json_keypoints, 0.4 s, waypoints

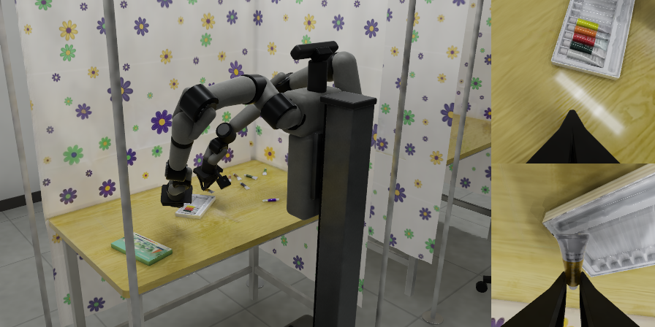R 446 120 52, 35 -1 -94, -12 99 -6, 11. L 306 319 84, 50 -40 -77, -63 -78 0, 0. Camera -1088 1146 823, 73 -59 -34, -63 -78 0
{"right": {"points": [403.7, 121.4, 164.5, 447.9, 104.5, 53.1, 444.2, 135.1, 51.4]}, "left": {"points": [246.0, 367.3, 175.7, 299.9, 311.4, 83.7, 312.5, 327.0, 83.8]}}

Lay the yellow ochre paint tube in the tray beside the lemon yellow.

{"right": {"points": [379.1, 172.6, 164.4, 426.2, 175.7, 53.6, 416.5, 193.1, 51.8]}, "left": {"points": [246.2, 367.4, 175.8, 300.1, 311.6, 83.8, 312.6, 327.1, 83.9]}}
